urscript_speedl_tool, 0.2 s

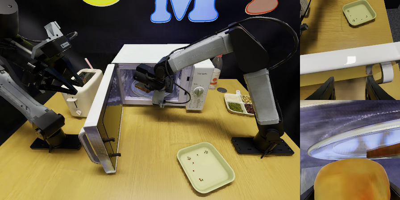R 57 375 608, 17 56 81, -98 -2 21, 66. L -199 186 307, 74 67 -4, -6 0 -100, 35. Camera 483, -1 61 79, 100 2 0

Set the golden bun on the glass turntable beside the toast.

speedl(in_tool([0.000, -0.001, 0.005, 0.00, 0.00, 0.00]), a=5) # right
rq_move(86) # right
speedl(in_tool([0.000, 0.000, 0.000, 0.00, 0.00, 0.00]), a=5) # left
rq_move(162) # left
